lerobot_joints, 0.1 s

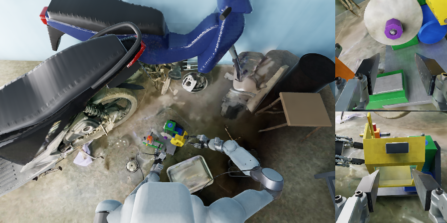R joints -16 34 -60 70 55 24 -40, 480 -166 233, 31 84 -44, 94 -34 0, 44. L joints 71 -80 6 -73 9 -3 -23, 465 28 113, 92 -20 -35, -32 -88 -34, 46. Camera 58 -6 1557, 44 0 -90, 2 -100 1
{"right_j1.pos": -16.0, "right_j2.pos": 34.0, "right_j3.pos": -59.5, "right_j4.pos": 70.2, "right_j5.pos": 55.5, "right_j6.pos": 23.6, "right_j7.pos": -39.6, "right_grip.pos": 43, "left_j1.pos": 71.3, "left_j2.pos": -79.9, "left_j3.pos": 5.9, "left_j4.pos": -73.3, "left_j5.pos": 9.4, "left_j6.pos": -2.8, "left_j7.pos": -22.7, "left_grip.pos": 45}

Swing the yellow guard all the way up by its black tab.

{"right_j1.pos": -13.6, "right_j2.pos": 31.9, "right_j3.pos": -59.5, "right_j4.pos": 75.4, "right_j5.pos": 54.2, "right_j6.pos": 18.4, "right_j7.pos": -37.6, "right_grip.pos": 44, "left_j1.pos": 71.3, "left_j2.pos": -79.9, "left_j3.pos": 5.9, "left_j4.pos": -73.3, "left_j5.pos": 9.4, "left_j6.pos": -2.8, "left_j7.pos": -22.7, "left_grip.pos": 45}
